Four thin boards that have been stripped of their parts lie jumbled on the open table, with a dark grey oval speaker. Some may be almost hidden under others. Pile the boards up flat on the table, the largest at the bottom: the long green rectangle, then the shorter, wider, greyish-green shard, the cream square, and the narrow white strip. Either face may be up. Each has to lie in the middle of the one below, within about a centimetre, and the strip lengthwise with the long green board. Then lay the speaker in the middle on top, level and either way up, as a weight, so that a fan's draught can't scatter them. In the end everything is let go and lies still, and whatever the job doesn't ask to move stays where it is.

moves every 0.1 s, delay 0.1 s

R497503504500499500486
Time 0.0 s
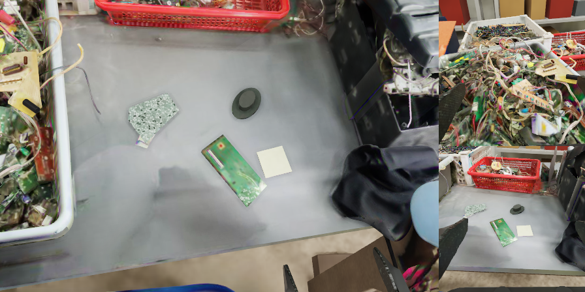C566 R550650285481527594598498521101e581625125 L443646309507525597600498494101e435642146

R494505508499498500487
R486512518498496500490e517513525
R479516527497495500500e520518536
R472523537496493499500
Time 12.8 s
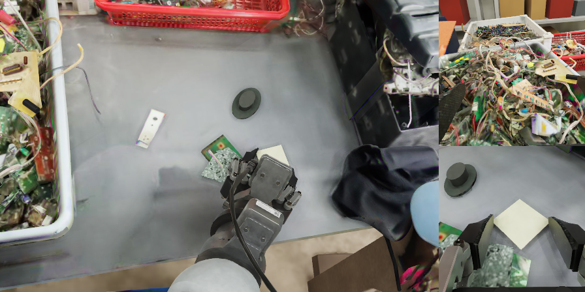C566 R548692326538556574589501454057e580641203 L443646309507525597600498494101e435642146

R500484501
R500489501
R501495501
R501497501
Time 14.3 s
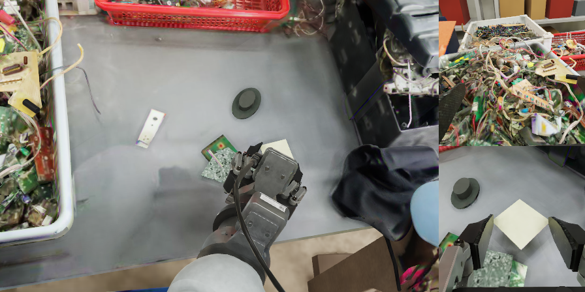C566 R547687326538556573588501453057e579641203 L443646309507525597600498494101e435642146

R462503492
R464508493500499501490
R474512495
R488513497
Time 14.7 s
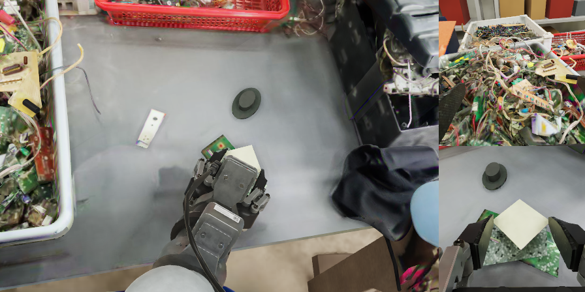C566 R535689323538556574589502454057e573643204 L443646309507525597600498494101e435642146

R494512498
R499508499
R499505499
R498503499
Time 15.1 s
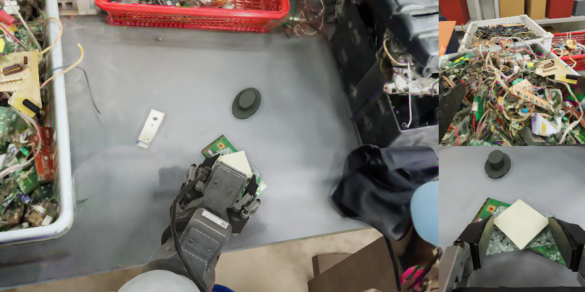C566 R534691323538556574588501453057e571643204 L443646309507525597600498494101e435642146

R498503499
R498502499500500500514
R498501499500500500513e503498504
R498501499500500500510e503498504
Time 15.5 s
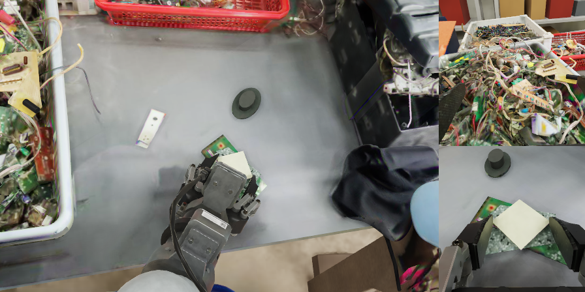C566 R533692323538556574588502453062e571643204 L443646309507525597600498494101e435642146

hold
hold
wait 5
R500495500
R499490501
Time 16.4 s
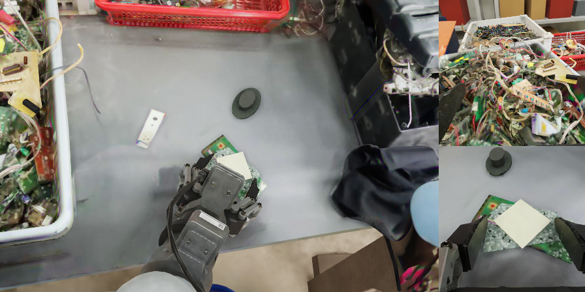C566 R533692322538556573588501453068e571642205 L443646309507525597600498494101e435642146

R491486509500495499500
R485484517499492498500
R480487522500489496500
R477490525501488495500
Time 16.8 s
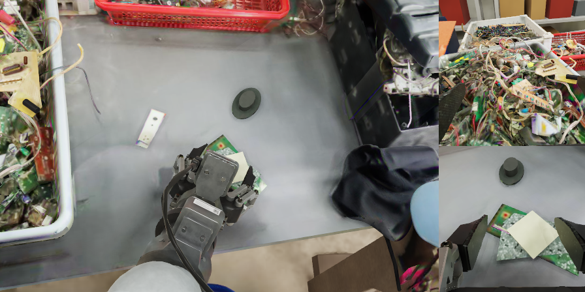C566 R528686328532556577593498462068e572641209 L443646309507525597600498494101e435642146

R482497519500490496500
R488498515500493497500
R492498509500495498500
R496499505500497498500e505494510
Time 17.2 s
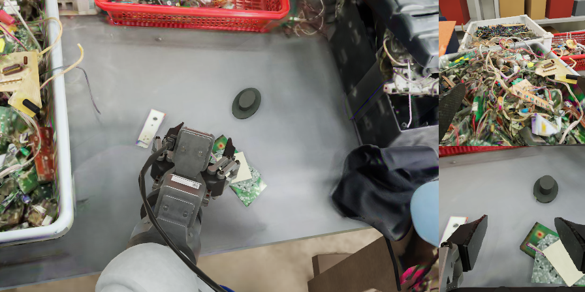C566 R522686333526554580596494472068e572639213 L443646309507525597600498494101e435642146

R498500502e505495508
R500499502
hold
hold
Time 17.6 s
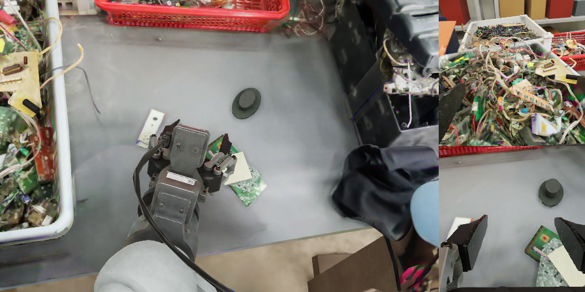C566 R521685334526554580596493474068e572638215 L443646309507525597600498494101e435642146

R496499505500498500500e498501500
R487496516501493498500e491502500
R479494527502489496500e483504500
R476499527501487495500e479504499
R480507521499488495500e481504498
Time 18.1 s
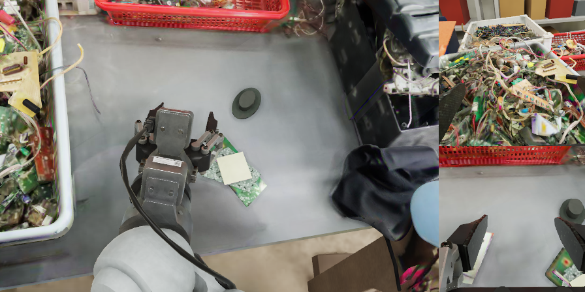C566 R514683342517550585598489486068e569639216 L443646309507525597600498494101e435642146

R489510511498493496500e487503498
R497508502498498498500e494501499
R500503499
hold
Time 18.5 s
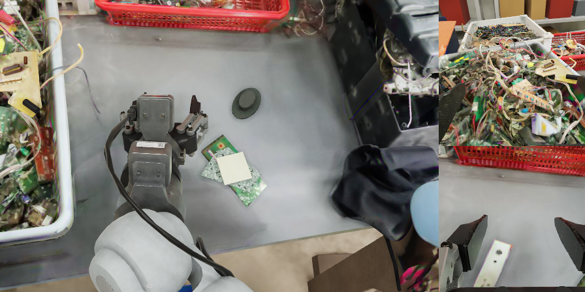C566 R509685346512551585599484496068e564639215 L443646309507525597600498494101e435642146

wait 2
R500505500
R500510500
R500516499
R499518499e505496508
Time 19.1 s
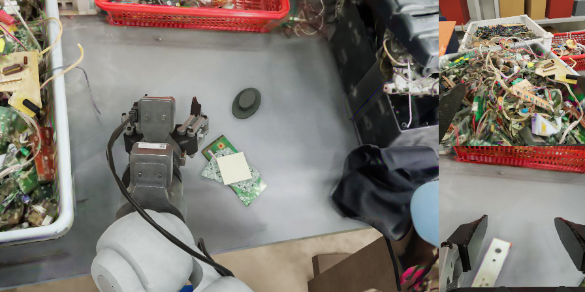C566 R510687346512551585599485495068e564639216 L443646309507525597600498494101e435642146

R499515498e507494510
R501508501
R500503502
R500503500
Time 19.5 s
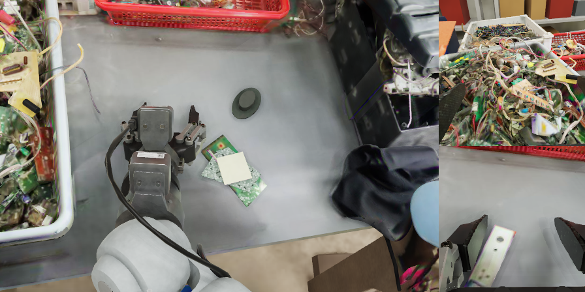C566 R510692346512551585599484495068e565638218 L443646309507525597600498494101e435642146

R503502498e510496504
R508502496e515496504
R515501494
R520501491
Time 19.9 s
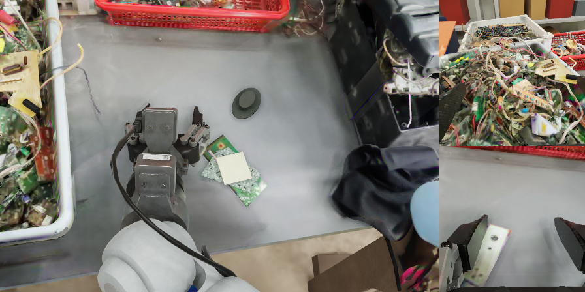C566 R512692345512551585599485495068e569637219 L443646309507525597600498494101e435642146

R521502486
R520503483
R516504480
R513504478e522499488
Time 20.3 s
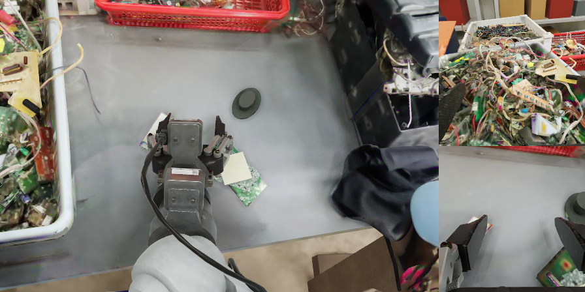C566 R519692341512550586599484495068e577637215 L443646309507525597600498494101e435642146

R509503477e519499488
R504501479
R500502484
R499502489
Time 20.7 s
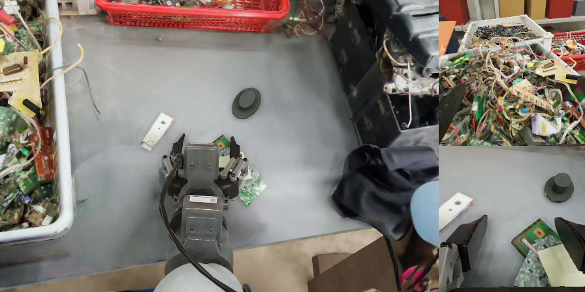C566 R524692333512551585599484495068e583637210 L443646309507525597600498494101e435642146

R499497494
R499492496
R489484496499500503500
R480480494499500506500
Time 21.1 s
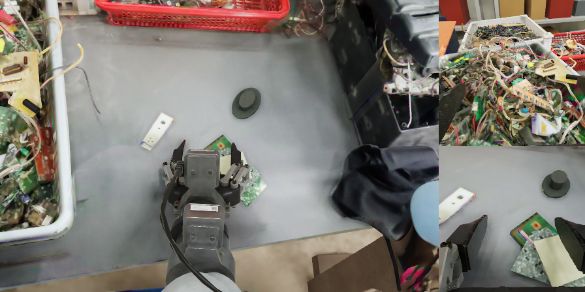C566 R523690331512552584599485495068e583638209 L443646309507525597600498494101e435642146

R469484492499500509509
R465493489498500510509
R470499490498500508506
R478500493499500506500
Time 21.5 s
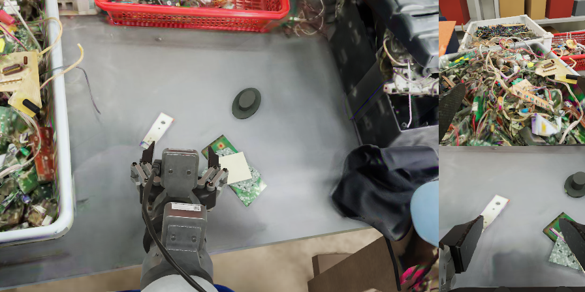C566 R512686328506555583600495496076e581639208 L443646309507525597600498494101e435642146

R487500496499500504500
R492500497
R497499499e503498504
Re503497504
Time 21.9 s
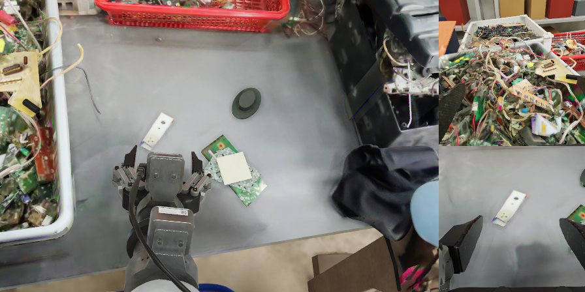C566 R508687326504557582600500495076e578640208 L443646309507525597600498494101e435642146

R499498501
R499498501
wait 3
R500497507502499500500e498501500
R503492522504497498500e492502500
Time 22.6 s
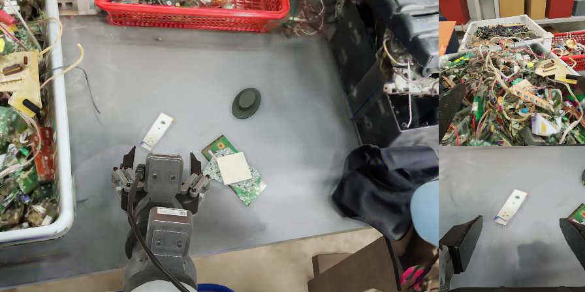C566 R507686326503556583600500496076e578639209 L443646309507525597600498494101e435642146

R510491538505496495500e484504500
R517496544504496492500e478505501
R521507538501497491500e477505501
R521515527498498493500e480504500
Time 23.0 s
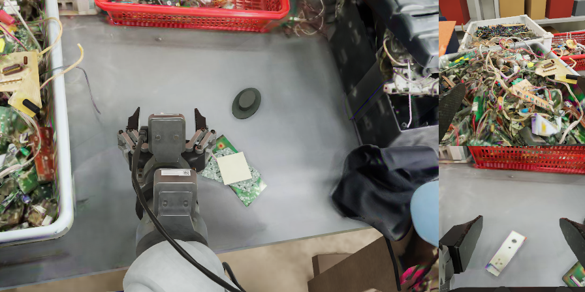C566 R509682341501549587600492504076e573641209 L443646309507525597600498494101e435642146

R515515515497499496500e487503500
R509509505497500498500e494501500
R503505500
hold
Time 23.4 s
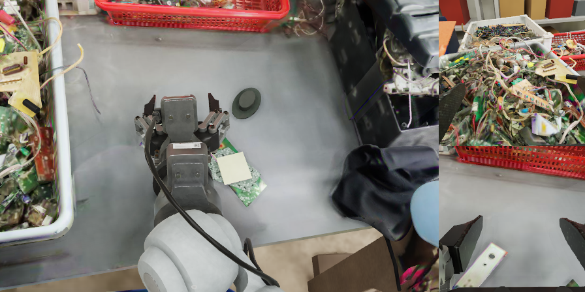C566 R513685347502551586599486506076e568642209 L443646309507525597600498494101e435642146

hold
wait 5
R500505500
R500510500
R500515499
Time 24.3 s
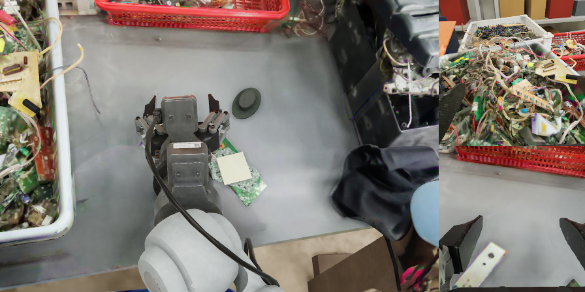C566 R514686347502551586599486506076e568642209 L443646309507525597600498494101e435642146

R499517499e509495508
R499514499e511494510
R501508501
R500503501
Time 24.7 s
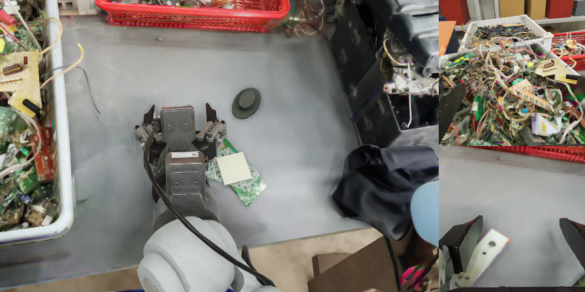C566 R514692347502552586599486506076e570640211 L443646309507525597600498494101e435642146

R500503500
R504502497e511497503
R508502494e516496501
R516501490
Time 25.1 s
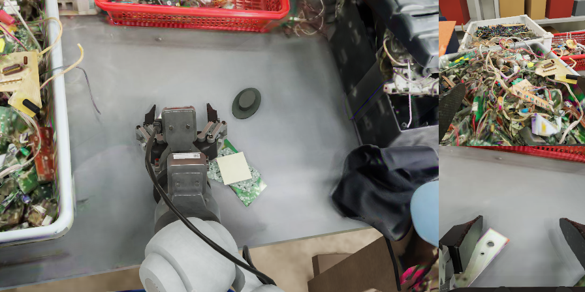C566 R514693346502551586599487506076e572640212 L443646309507525597600498494101e435642146

R519501486
R519502482
R518503479
R513504477
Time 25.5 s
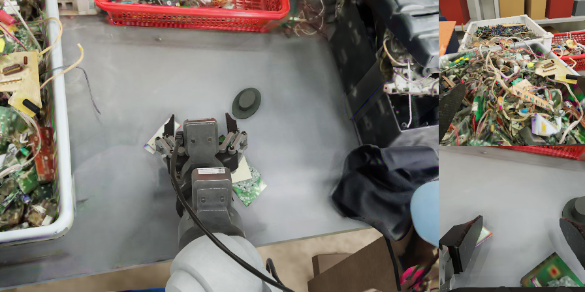C566 R521692342502551586599486506077e579639208 L443646309507525597600498494101e435642146

R509504477
R504503483
R502502489
R501497494e507498498
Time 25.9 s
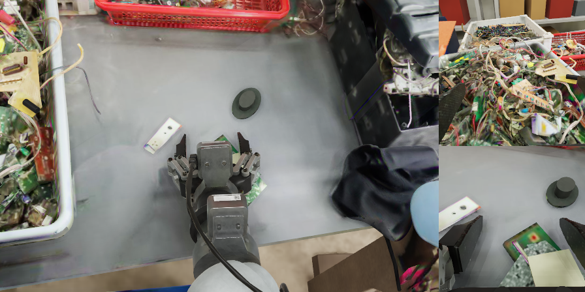C566 R525692335502551586599486506077e584640203 L443646309507525597600498494101e435642146

R501492496
R490484494500500503500
R479477493499500505500
R468484488498500507500
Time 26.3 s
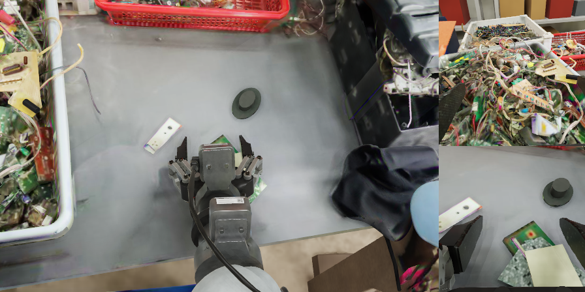C566 R524689333502552585599488505077e585640202 L443646309507525597600498494101e435642146

R463491486498500509500
R469499486497500508500
R478500489498500506500e496501502
R487499494499500503500e502498505
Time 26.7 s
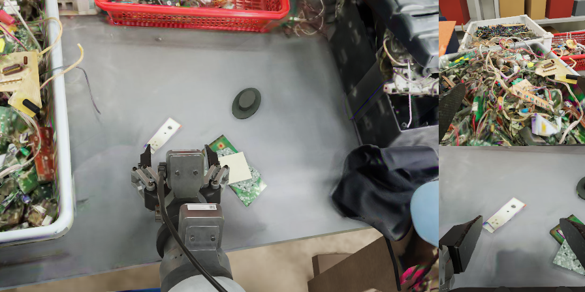C566 R512687327496556583600498505077e580642200 L443646309507525597600498494101e435642146

R491498497
R495497500
R498498500
R498499500
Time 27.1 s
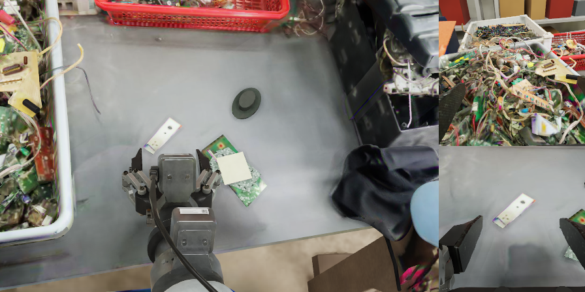C566 R509687326496556582600500506077e580641202 L443646309507525597600498494101e435642146

R499499500
R499498500
R499498500
R499499500
R498498500
R498498500
R499499500
hold
R499499500
hold
R492499512500498503500e495500507
R476499536500495508500e482499521
R468497555499493512500e472496532
R476496547499495510500e476495529
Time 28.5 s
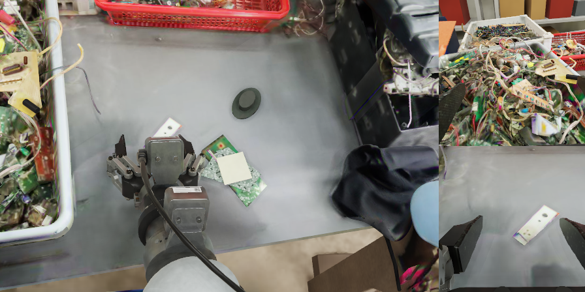C566 R501686334485556582599508512077e576641205 L443646309507525597600498494101e435642146

R495499524499499504500e489497514
R501504505
R501503500
hold
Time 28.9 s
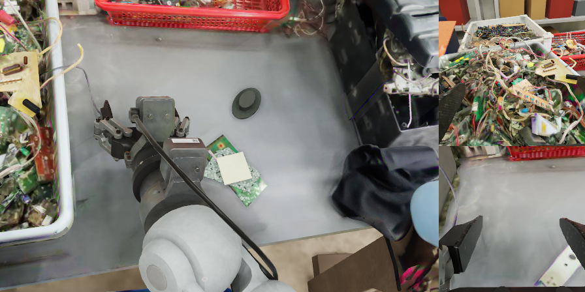C566 R496686343480556581598514515077e571640211 L443646309507525597600498494101e435642146

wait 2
R501505500
R501510500
R500515499
R499518498e506497505
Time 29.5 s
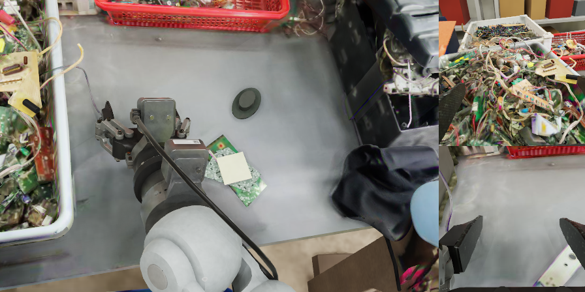C566 R497688343480556581598514515077e571640212 L443646309507525597600498494101e435642146

R499515498e507496507
R502510500
R501504501
R500504500
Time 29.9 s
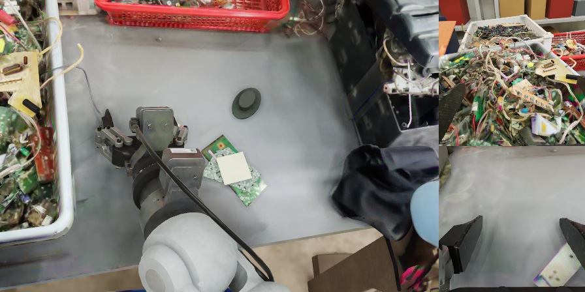C566 R497693343480556580598514515077e572639213 L443646309507525597600498494101e435642146

R504502496e511497502
R509502492e517496499
R516501486
R519501482
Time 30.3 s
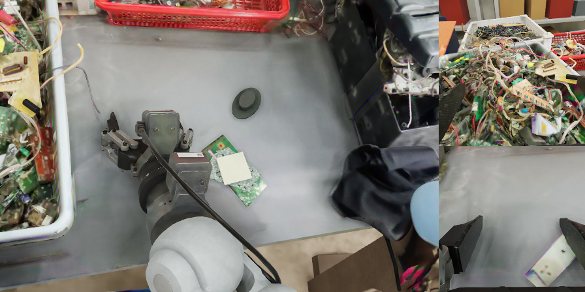C566 R499693342480555581598514515077e576638213 L443646309507525597600498494101e435642146

R516503477
R513503476
R507503481
R504503487
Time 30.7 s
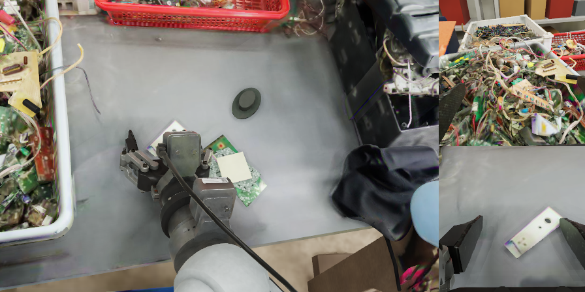C566 R505693334480555581598514515077e583638207 L443646309507525597600498494101e435642146

R501496493
R501491496
R503482494501500497500
R507478489501500493500
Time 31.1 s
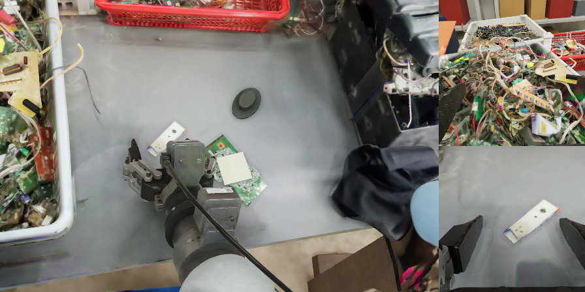C566 R507691332481556580598513515077e585638205 L443646309507525597600498494101e435642146

R506485486501499492500
R504493485502499493500
R503501487501500495500
R500502491500500497500
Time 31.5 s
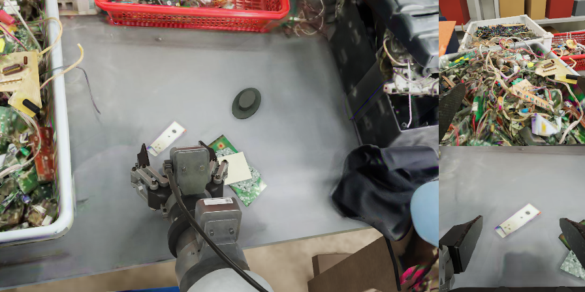C566 R510686328486556582599503514077e588638204 L443646309507525597600498494101e435642146

R499500496
R499500498e503498503
R499500498e503498503
hold
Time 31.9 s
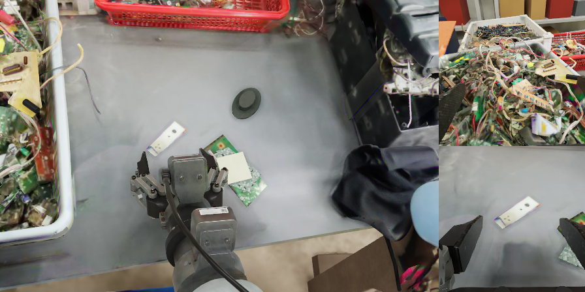C566 R510687326488556582599501514077e589638203 L443646309507525597600498494101e435642146

R499498500
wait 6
R499499502e500500501
R497495506502498500500e499500501
R495489512504496501500e498501501
R494485518505495501500e496502500
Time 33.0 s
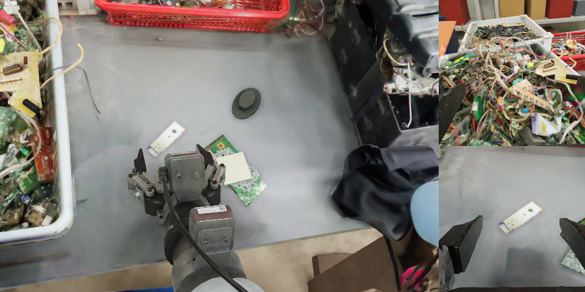C566 R509684327485554583599501517077e589637204 L443646309507525597600498494101e435642146

R494482522506494501500e493503501
R492479523506492501500e492503501
R493478524506491500500e491503502
R494478524507491500500e490503502
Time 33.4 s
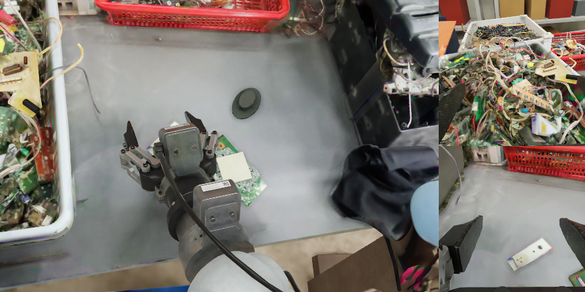C566 R503675336473545585595500531077e586639204 L443646309507525597600498494101e435642146

R495480522506490499500e489503502
R497485519505489498500e489504502
R500488517504489497500e488503502
R503495513502489496500e488503502
